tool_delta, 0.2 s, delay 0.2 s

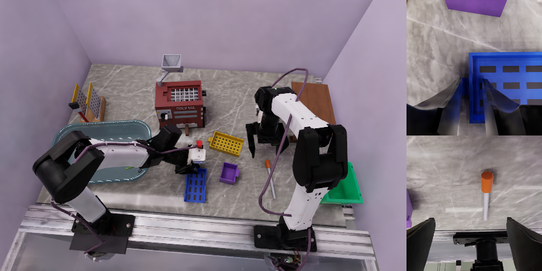R 231 770 366, 6 99 -13, 100 -5 2, 83. L -18 820 325, 81 58 -7, -8 0 -100, 22. Camera 849, 1 87 50, 100 -1 0

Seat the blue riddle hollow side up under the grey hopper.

R507514506504482495501 L501499500500500500499
